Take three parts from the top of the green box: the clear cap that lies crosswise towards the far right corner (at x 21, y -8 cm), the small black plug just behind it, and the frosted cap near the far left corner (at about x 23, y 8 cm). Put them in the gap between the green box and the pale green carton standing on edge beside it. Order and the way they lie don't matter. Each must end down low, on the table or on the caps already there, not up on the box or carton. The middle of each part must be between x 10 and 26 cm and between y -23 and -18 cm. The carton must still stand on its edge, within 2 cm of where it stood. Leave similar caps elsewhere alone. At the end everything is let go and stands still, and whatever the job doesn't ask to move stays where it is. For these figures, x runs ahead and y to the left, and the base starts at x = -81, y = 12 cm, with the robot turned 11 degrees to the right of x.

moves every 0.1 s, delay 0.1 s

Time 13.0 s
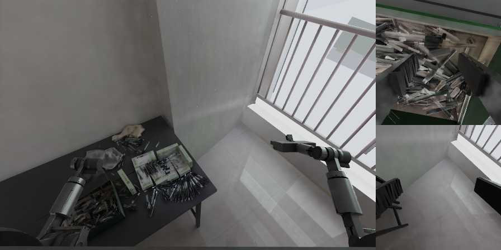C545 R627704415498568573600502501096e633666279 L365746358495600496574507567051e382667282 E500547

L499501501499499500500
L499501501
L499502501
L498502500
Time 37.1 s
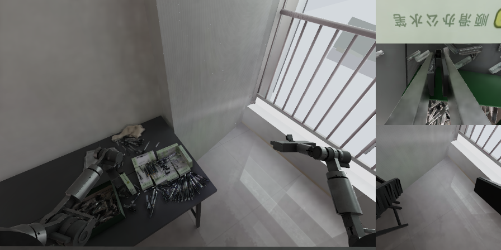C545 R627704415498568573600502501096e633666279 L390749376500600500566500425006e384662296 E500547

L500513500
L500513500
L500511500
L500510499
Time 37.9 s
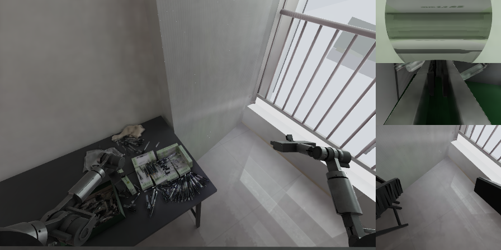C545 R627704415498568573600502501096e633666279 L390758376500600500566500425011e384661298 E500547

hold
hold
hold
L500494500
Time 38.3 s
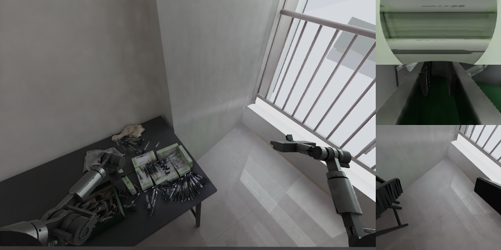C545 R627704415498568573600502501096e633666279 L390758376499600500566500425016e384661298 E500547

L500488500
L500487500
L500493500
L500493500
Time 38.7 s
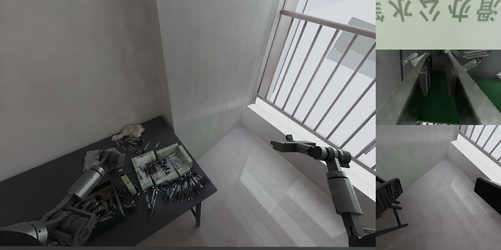C545 R627704415498568573600502501096e633666279 L390753376499600500566500425016e384662298 E500547

L500488500
L500487500
L500493500
L499493500500500500510
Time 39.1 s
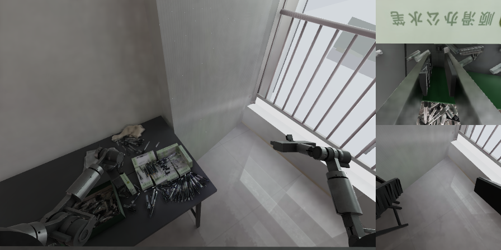C545 R627704415498568573600502501096e633666279 L390749376499600500566500425016e384662297 E500547

L497488498500500500510
L496487498
L496488498
L497491498
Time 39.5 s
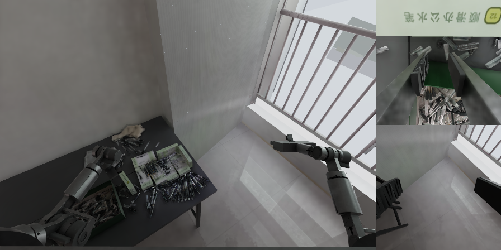C545 R627704415498568573600502501096e633666279 L389744376499600500567500425026e384662296 E500547

L497490498500500500510
L497488498500500500510
L497488498
L496488498
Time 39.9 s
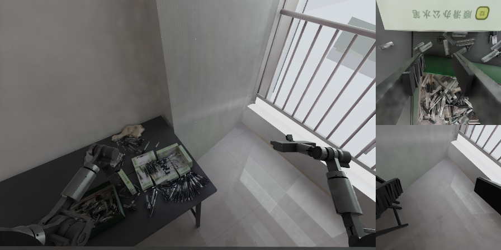C545 R627704415498568573600502501096e633666279 L388739375499600500567500425036e383663295 E500547

L497490499
L497490499500501500510
L497488498500501500510
L497487498
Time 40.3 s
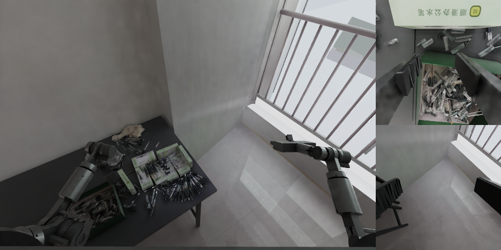C545 R627704415498568573600502501096e633666279 L386734374499600500566500425044e382663294 E500547

L496487498
L497490499
L499496499
hold
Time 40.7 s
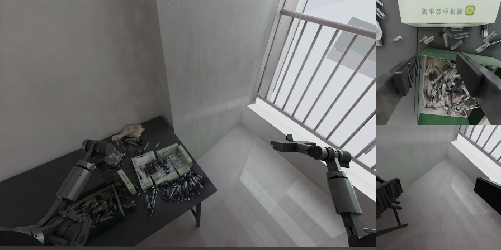C545 R627704415498568573600502501096e633666279 L385729373499600500566500425046e381663294 E500547

hold
hold
L490508491500501499500e494504490
L464527468500503498500e480511465
L432543440500505499500e465515438
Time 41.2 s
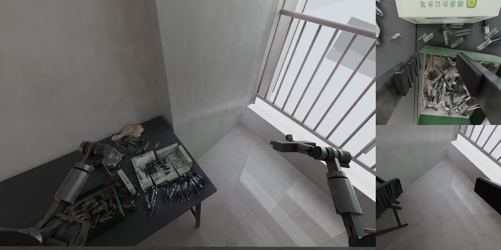C545 R628704415498568573600502501096e633666279 L381733370501600500565500424046e378664288 E500547

L407542421501506502500e455511420
L396529418502506505500e452502418
L405513429502505507500e459494431
L438503454501504506500e474493457
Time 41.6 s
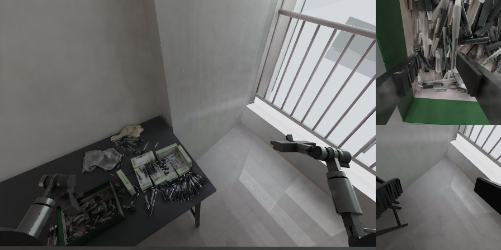C545 R627704415498568573600502501096e633666280 L341747339497600504557505418046e361668259 E500547

L477500483e490497485
L496500497
hold
hold
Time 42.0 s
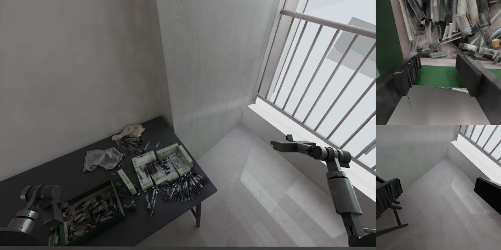C545 R627704415498568573600502501096e633666279 L331747331493600504555507417046e356666250 E500547

hold
L498505500500498500500
L496509499500496500500
L497510499499496500500
L499511500
L500511500
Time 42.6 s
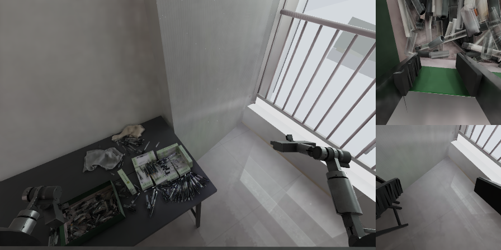C545 R627704415498568573600502501096e633666280 L329751331493600503558507419046e356667251 E500547

L500510499
L500509500
L500508500
L500506500
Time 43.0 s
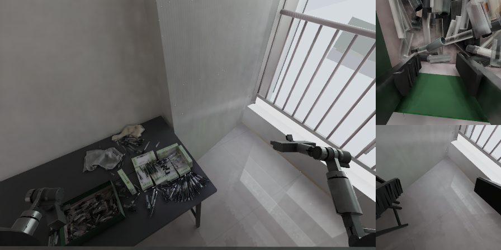C545 R627704415498568573600502501096e633666280 L329755331493600503558507419046e357667251 E500547

L500505500
L500503500
L500502500
L500501500500500500495
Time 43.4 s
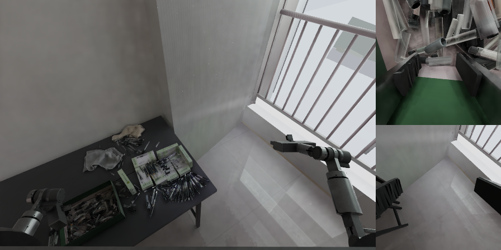C545 R627704415498568573600502501096e633666280 L329757331493600503559507419046e357667252 E500547

L500500500500500500495
L500500500500500500495
L500500500500500500495
L500500500500500500495
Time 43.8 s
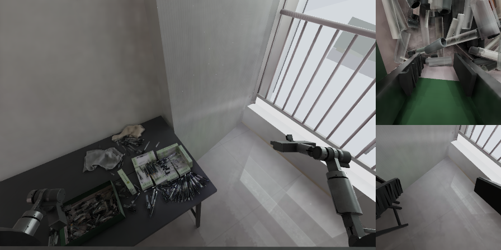C545 R627704415498568573600502501096e633666280 L329757331493600503559507419039e357667252 E500547

L500500500500500500495
L500500500500500500495
L500500500500500500495
L500500500500500500495
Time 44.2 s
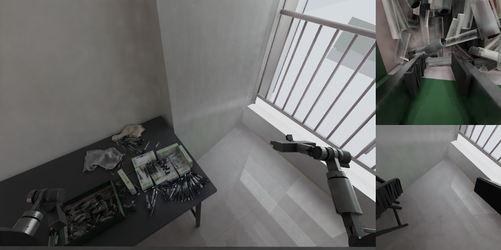C545 R627704415498568573600502501096e633666280 L329757331493600503559507419033e357667252 E500547

L500500500500500500495
L500500500500500500495
L500495500500500500508
L500489500
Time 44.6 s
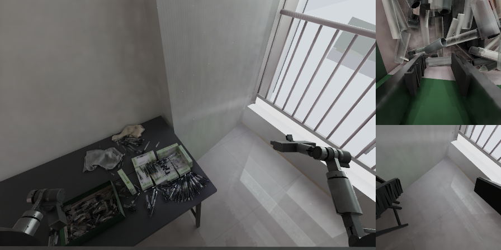C545 R627704415498568573600502501096e633666280 L329757331493600503559507419033e357667252 E500547

L500488500
L500489500
L500488500
L500488500
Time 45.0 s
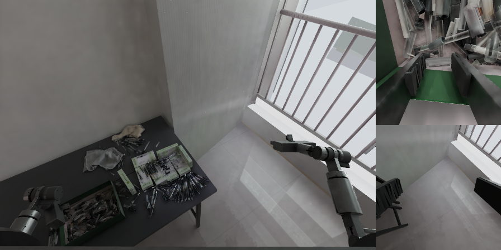C545 R627704415498568573600502501096e633666280 L329751331493600503558507419033e357667251 E500547

L501488501
L502487502
L503490502
L503490502
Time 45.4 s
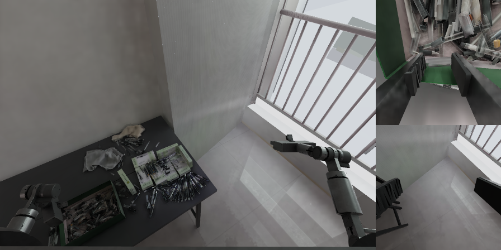C545 R627704415498568573600502501096e633666280 L330746331493600503558506419033e356667251 E500547

L503488502
L504487503
L504487503
L504488503
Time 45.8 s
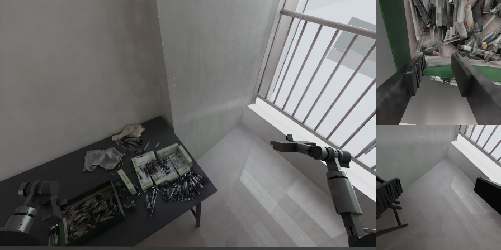C545 R627704415498568573600502501096e633666280 L331741332493600503558506419033e356667251 E500547

L504488503
L504488503
L503488503
L503487503
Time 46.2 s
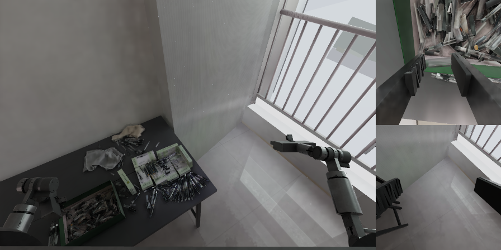C545 R627704415498568573600502501096e633666280 L333735333493600503558506419033e357667253 E500547

L504487503
L504488503
L504488503
L502493502
